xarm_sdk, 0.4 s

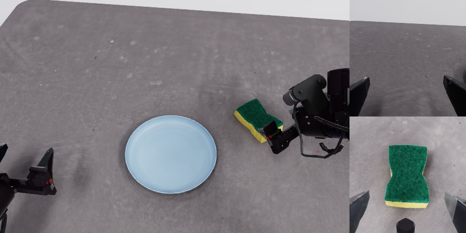R 412 -182 59, 52 45 -73, 67 -74 2, 92. L 236 299 109, 98 -3 -22, -1 -100 8, 91. Camera -29 -14 599, 62 9 -78, 14 -99 0
right.set_servo_cartesian([412.4, -182.0, 59.4, 178.8, -43.1, 42.8])
right.set_gripper_position(850)
left.set_servo_cartesian([236.4, 298.5, 108.6, 160.0, -76.7, 18.7])
left.set_gripper_position(846)

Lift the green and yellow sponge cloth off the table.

right.set_servo_cartesian([421.6, -171.9, 34.0, 179.6, -43.1, 42.2])
